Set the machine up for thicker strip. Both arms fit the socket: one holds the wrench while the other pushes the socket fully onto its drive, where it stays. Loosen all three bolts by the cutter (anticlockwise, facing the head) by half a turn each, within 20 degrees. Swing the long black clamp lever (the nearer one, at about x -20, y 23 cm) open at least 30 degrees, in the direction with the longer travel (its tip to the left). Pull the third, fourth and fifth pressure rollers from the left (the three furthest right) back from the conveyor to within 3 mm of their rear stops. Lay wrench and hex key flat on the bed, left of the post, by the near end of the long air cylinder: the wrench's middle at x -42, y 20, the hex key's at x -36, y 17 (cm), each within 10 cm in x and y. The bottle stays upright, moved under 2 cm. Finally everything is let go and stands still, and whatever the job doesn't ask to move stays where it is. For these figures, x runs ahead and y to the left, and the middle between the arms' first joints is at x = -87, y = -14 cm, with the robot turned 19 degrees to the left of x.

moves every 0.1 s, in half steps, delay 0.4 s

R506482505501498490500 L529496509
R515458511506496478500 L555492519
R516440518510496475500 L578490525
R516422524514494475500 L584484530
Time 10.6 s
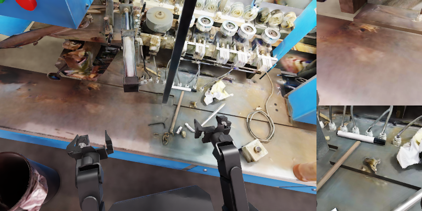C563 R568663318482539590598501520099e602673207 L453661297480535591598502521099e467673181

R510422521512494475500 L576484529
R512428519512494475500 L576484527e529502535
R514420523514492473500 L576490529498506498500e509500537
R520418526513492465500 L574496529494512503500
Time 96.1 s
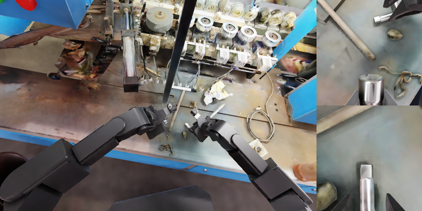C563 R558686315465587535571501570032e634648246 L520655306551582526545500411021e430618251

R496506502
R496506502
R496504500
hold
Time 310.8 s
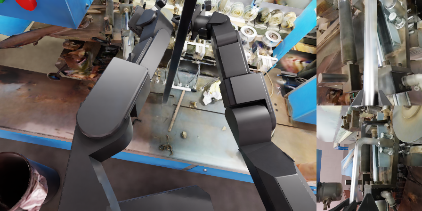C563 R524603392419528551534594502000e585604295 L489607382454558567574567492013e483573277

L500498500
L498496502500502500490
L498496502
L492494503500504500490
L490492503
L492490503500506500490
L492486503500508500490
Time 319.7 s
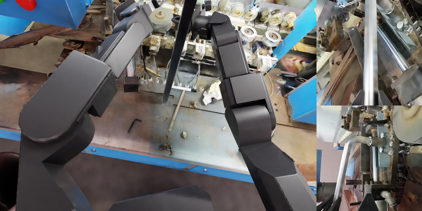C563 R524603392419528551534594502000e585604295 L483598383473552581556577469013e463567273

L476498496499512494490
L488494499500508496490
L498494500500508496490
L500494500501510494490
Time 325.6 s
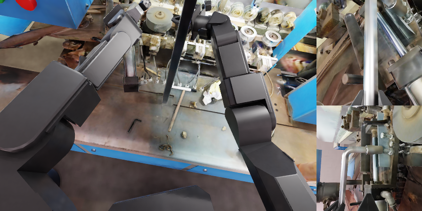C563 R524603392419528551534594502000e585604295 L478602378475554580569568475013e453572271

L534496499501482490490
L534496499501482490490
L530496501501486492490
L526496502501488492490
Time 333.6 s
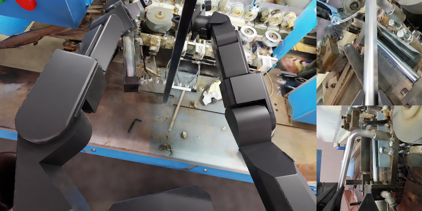C563 R524603392419528551534594502000e585604295 L479601389493551585553574459013e463568273

L484480505504494500490
L484482505
L486488503
L488498501
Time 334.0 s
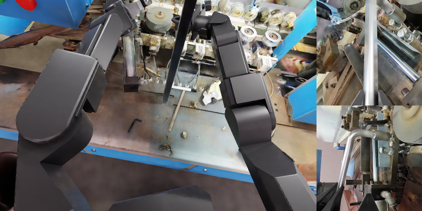C563 R524603392419528551534594502000e585604295 L479601389493551585553575459013e463567273

L512510497
L528516497496508498490
L526514496498506498490
L520512498
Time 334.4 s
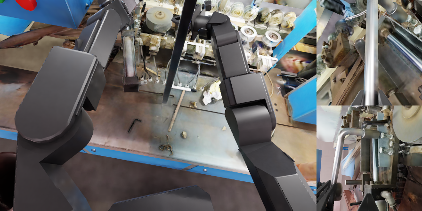C563 R524603392419528551534594502000e585604295 L474597390488549586554576464013e464566273

L518510498
L506504499
hold
hold
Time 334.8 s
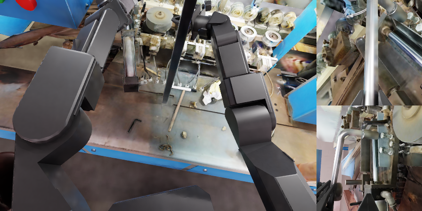C563 R524603392419528551534594502000e585604295 L474598390489549586554576464013e463566273

hold
hold
hold
L498502502504506504490
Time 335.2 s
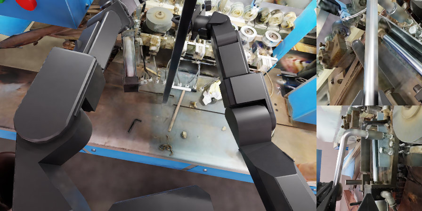C563 R524603392419528551534594502000e585604295 L476598390490550586554576462013e463567273

L498502502509510507490
L492506501505506507490
L484512499
L484508501
L482504500
L480502500
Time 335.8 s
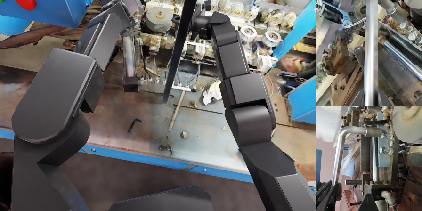C563 R524603392419528551534594502000e585604295 L477598390493546588551578463013e462567273

L476502500
L476502500
L478502502
L482502502
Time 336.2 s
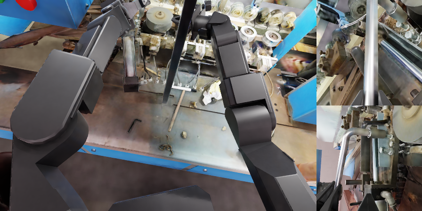C563 R524603392419528551534594502000e585604295 L477600390494547588550578462013e461567273

L486504503
L484502503
L486502501
L488500501
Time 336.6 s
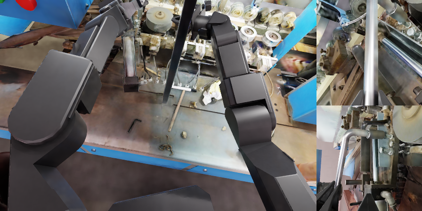C563 R524603392419528551534594502000e585604295 L476600390494547588550578462013e461567273

L488500501
L490502501
L490502501
L494502499
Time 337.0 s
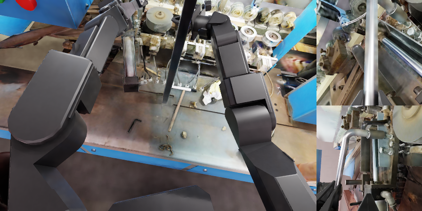C563 R524603392419528551534594502000e585604295 L475600390494547588550578462013e461568273

hold
hold
hold
hold
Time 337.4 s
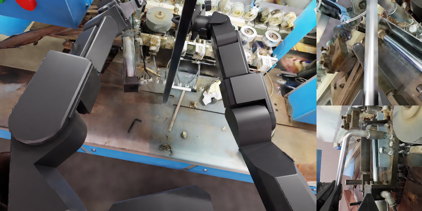C563 R524603392419528551534594502000e585604295 L474600390493547588550578462013e461568273

L498502500
L496504500
L496504500
L494506499
L494506499
L494504499
L494502499
L494500499
L494500499
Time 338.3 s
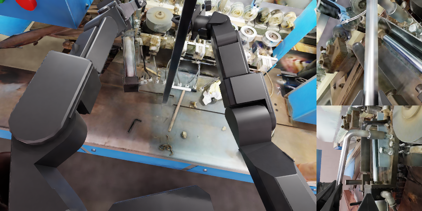C563 R524603392419528551534594502000e585604295 L474601390493547588550578463013e461568273

L494500499
L494500499
L496500500
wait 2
L502502498502498500490
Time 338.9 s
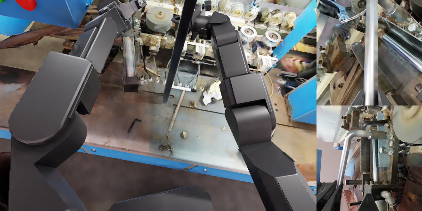C563 R524603392419528551534594502000e585604295 L474601390493547588550578462013e460568273

L504504498502496500490
L509504495500492500490
L513504493500490498490
L517504491500488496490
L517506491501484494490
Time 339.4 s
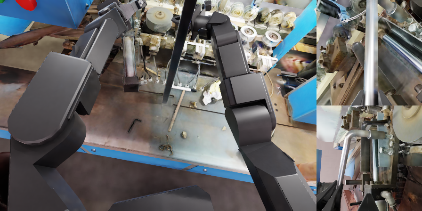C563 R524603392419528551534594502000e585604295 L474601390493546589550578464013e460569273

L515504493501488494490
L517504493501488492490
L521502492501484490490
L521502494501484492490
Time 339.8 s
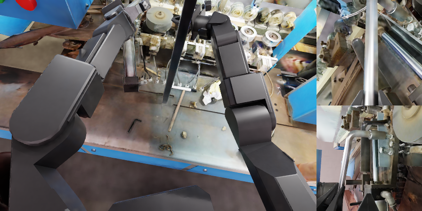C563 R524603392419528551534594502000e585604295 L476602389485545588552579468013e460570273

L520500496501484490490
L523502494501482488490
L523500494501484490490
L522500496499482490490
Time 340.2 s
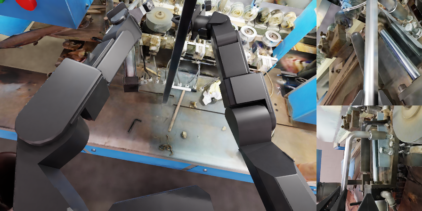C563 R524603392419528551534594502000e585604295 L478603387478545587558578475013e461572273

L524500496499480486490
L520500498499482488490
L520500500499482486490
L520498500499482486490
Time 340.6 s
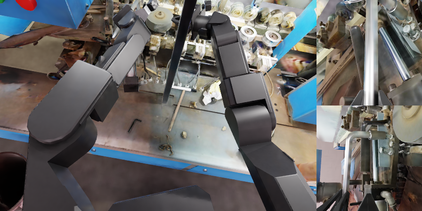C563 R524603392419528551534594502000e585604295 L481604386470545584564575482013e464574275

L516498499499486490490
L516498499499486488490
L518498502499482486490
L516498501499486490490
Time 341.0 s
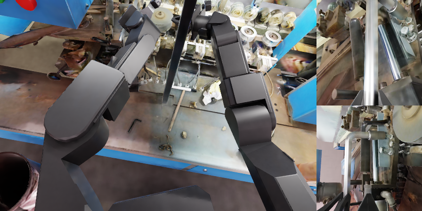C563 R524603392419528551534594502000e585604295 L485604385463548580571570491013e470574276

L512498501499490492490
L512496501499490490490
L512494501499490492490
L510494501499492494490
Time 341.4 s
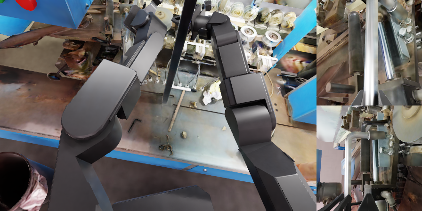C563 R524603392419528551534594502000e585604295 L487604384458551575576565498013e477574277

L508494501499496494490
L506494501
L504494500
L506494501
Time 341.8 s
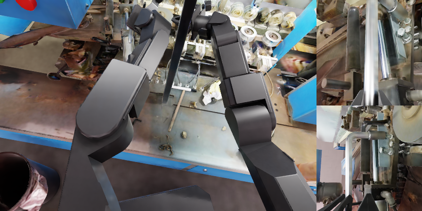C563 R524603392419528551534594502000e585604295 L488604384456553573578562502013e482574277

L506494501
L504496500
L504496500
L504496500
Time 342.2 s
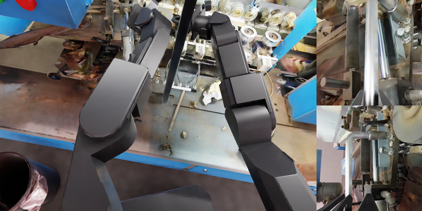C563 R524603392419528551534594502000e585604295 L488604384456554572579561503013e484574277

L504496500
L502494502502504502490
L498492502500506504490
L498494502499508506490
L494494501499508506490
L496494502499508508490
L498494504499508508490
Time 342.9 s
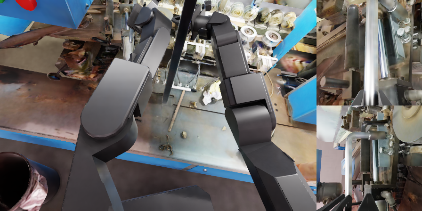C563 R524603392419528551534594502000e585604295 L488604384456555571579561502013e484573277

L500492504499506508490
L500490504499504510490
L502488502499502510490
L504486502497502510490
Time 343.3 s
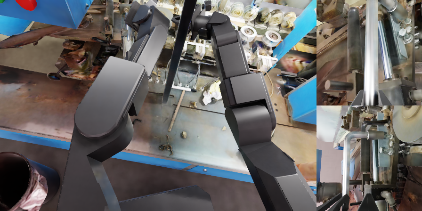C563 R524603392419528551534594502000e585604295 L487603385458555572578562499013e482572277

L506486503497502508490
L512484501499502506490
L518492502499502506490
L518498502499502506490
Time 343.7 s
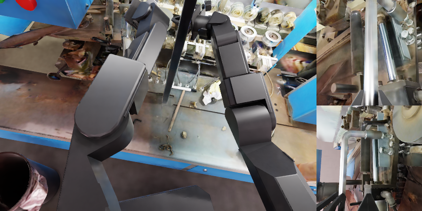C563 R524603392419528551534594502000e585604295 L487601385457554572576565496013e483571277

L516504499
L514504499
L510504501
L512504501500506504490
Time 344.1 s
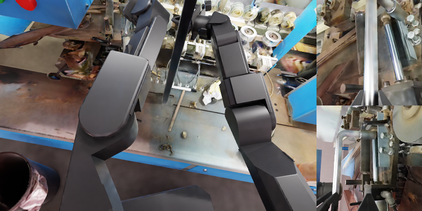C563 R524603392419528551534594502000e585604295 L486598386456554572575566496013e485569276

L510506501
L510506501
L502506500
L498506500
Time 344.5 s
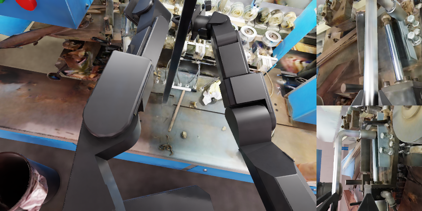C563 R524603392419528551534594502000e585604295 L486598386455554571574567497013e487569276

L500506500
L500506500
L500504500
hold
hold
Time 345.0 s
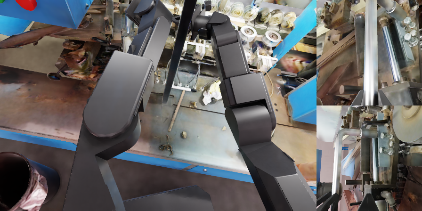C563 R524603392419528551534594502000e585604295 L488598386456553572574567495013e487569276

hold
hold
R526498484507496493500 L493484489500502500490
R549496468515492485500 L490468479500506500490
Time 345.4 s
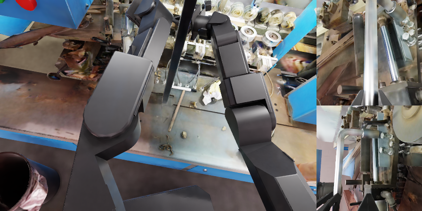C563 R524603392419528551534594502000e586605294 L488598386456554572574567495013e485569276

R559496469522494484500 L487460483502508500490
R567502470520496482500 L490454473504508500490
R558498461522494480500 L504456458504510500490
R545494464522494482500 L512464461502514500490
R549498464520494482500 L504472450502512500490
R550500460520492482500 L504476436502510500490
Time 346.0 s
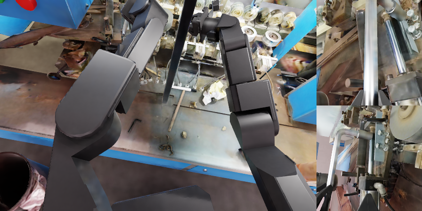C563 R532602387419530550540591511000e593610292 L485595382457554572574567493013e475568275

R548502462520494482500 L504480434502512502490
R546510460518494482514 L502478434502510502490
R536510453520492480506 L504476428500510500490
R532510455518494482500 L506478432502512500490
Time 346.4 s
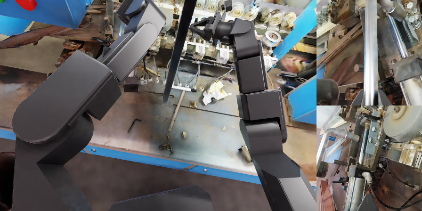C563 R541601381420532550549583525000e603616289 L484592373460554574573568489013e461567272

R530514453518494482500 L502476434502512500490
R527512448520492480505 L500476428502512500490
R523516450518492482506e535530469 L500476432502510498490
R521518450518492482507e533530467 L500476432502512498490e453468462
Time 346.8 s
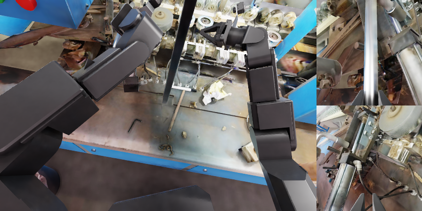C563 R550601374421535551557574537005e612620284 L483591360463555575571569485013e447566267

R517516445520492484505 L502474430504516498490e454464458
R521514450520494482500 L500476430502516502490
R525514448520494482500 L498484430502516500490
R519514445520492482500 L501490426500518498490
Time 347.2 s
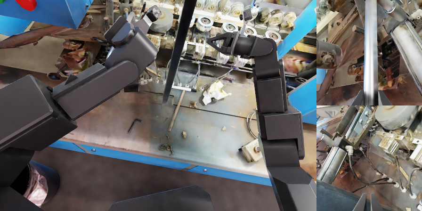C563 R555603365423538552563561549005e621624278 L482590347467555577569569480013e437565261

R517516447518494484500 L502488430500518498490e458474454
R517514449518494484508 L502482430502518496490e460470450
R513512443520492482508 L503480426504520500490
R513510449518494484505 L500490432502518496490
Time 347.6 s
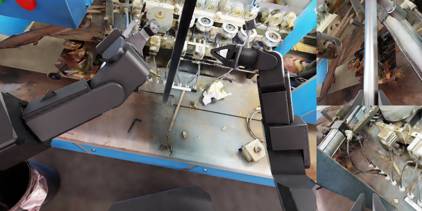C563 R558605356425540552566547559008e627627272 L481588334475554580566570473013e428561254

R503508446520494482505 L504506438505516492490
R493502441524492478505 L512512439511518491490e465510463
R471496437524488478507 L519540449515518489490e472532479
R455492442524490478505 L519560464519516488490
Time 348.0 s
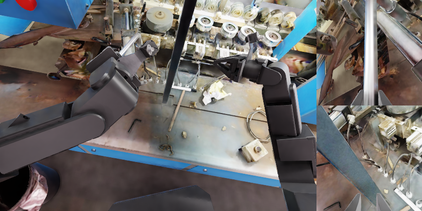C563 R561608346427542554567532567015e634629266 L481588321485554583562570465013e420558245

R461496460513492487500 L516548483509508489490
R451488467511490491506 L511556489503504492490
R442480475513494489505 L516546499515504487490
R424468471515490489500e452502540 L520550500517506485490
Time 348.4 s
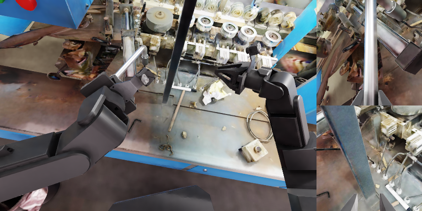C563 R560607338431543558568511573022e638629262 L483590311498544590562571467013e414562240

R419456467517488491506e448498546 L514546495503504492490
R424460473517492491506 L506522497
R422464471517490489500 L506486503
R420462471515490489505 L508480503
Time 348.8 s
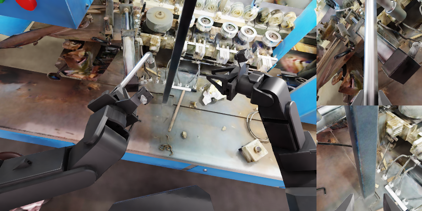C563 R552606333433545559566500575027e635629265 L486600310505534594566569472013e413571241

R422462471515492489505 L506482503
R424462471517490489500 L508482503
R452474478510492495500e479468528 L506486503
R461484492508496497500e486468523 L506492501
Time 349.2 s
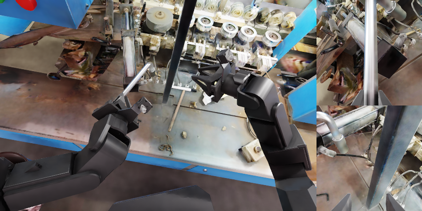C563 R538601329434545560563489577033e626628273 L486607309506536593566568469013e413577242

R464492499509496495500 L506496501
R462494503507498495500 L504500500
R469494505
R475498510
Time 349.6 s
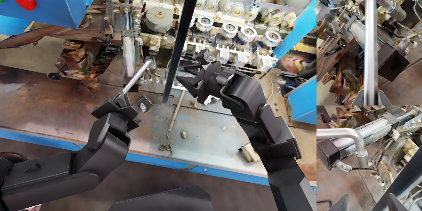C563 R526597325434545560559480579037e618624280 L486605309506535594567568471013e413576242

R484502517e497480510
R486504519e499480510
R488502517
R492502517
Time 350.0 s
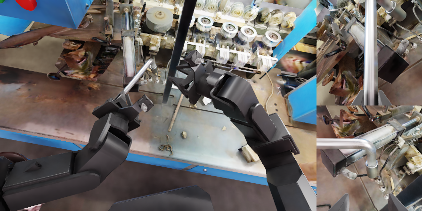C563 R520596325434544561557476579037e615622282 L487605309507534594567568471013e413576243

R491506515
R489504515
R489500511
R493498507
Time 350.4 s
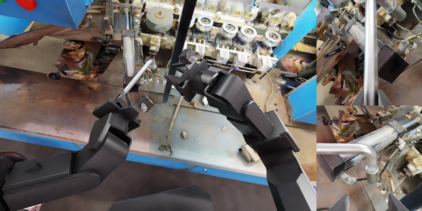C563 R518597327434544561557476579037e614620283 L487605309507534594567568470013e413576243

R495494506
R497494506
R497494506
R497494506
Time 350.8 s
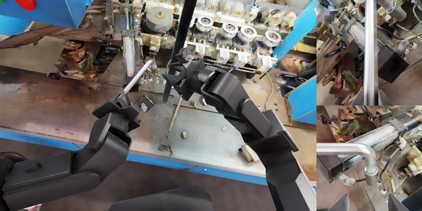C563 R517599328434545561557477579037e613620284 L487605309507534594567568470013e413576243

R496494504
hold
hold
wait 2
R487506515502498498500
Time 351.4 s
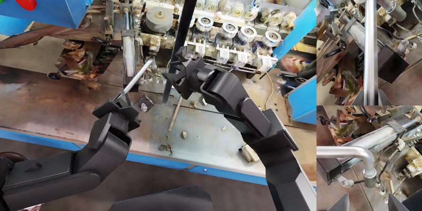C563 R517598329435544561557476578037e612620284 L487605309507534594567568470013e413576243

R471514528504498496500
R465520535
R467520529498498498500
R482512522
R488510521
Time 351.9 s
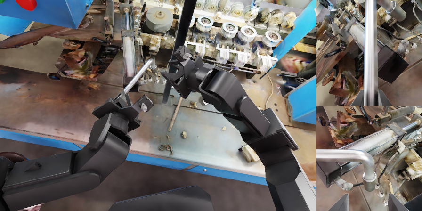C563 R515598331434543562556474578037e611619285 L487605309507534594567568470013e413576243

R486510517
R483512513
R489508507
R493506507
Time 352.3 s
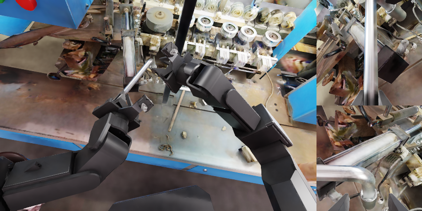C563 R510601336434544561555473579037e607618287 L487605309507534594567568470013e413576243

R493504509
R489506509
R487508507
R489506507
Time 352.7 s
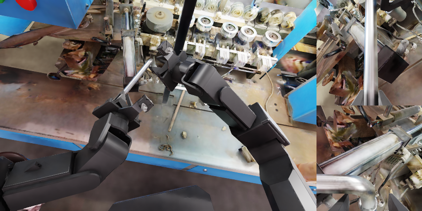C563 R507603338434544561555473579037e605618287 L487605309507534594567568470013e413576243

R496504504
hold
hold
hold
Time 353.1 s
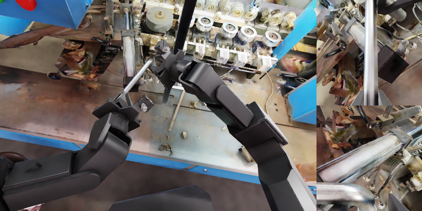C563 R505604340434544561556473579037e603618288 L487605309507534594567568470013e413576243

R500500500500500500463
R500500500500500500463
R500498500500500500477
R502498502500500500486
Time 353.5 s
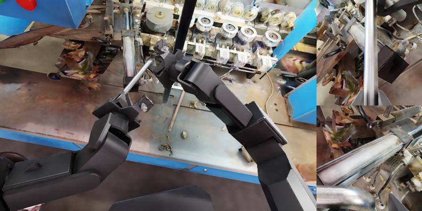C563 R505605340435545561556474579037e603618288 L487605309507534594567568470013e413576243

R500498500500500500486
R500498500500500500486
hold
hold
